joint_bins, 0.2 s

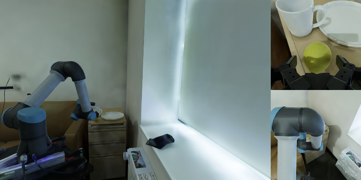R joints -166 -43 118 -209 -83 -8, 597 320 251, 64 29 -71, 41 -91 0, 85. Camera -204 -851 713, 78 61 -13, 61 -79 1

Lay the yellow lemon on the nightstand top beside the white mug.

127 122 134 128 128 128 255
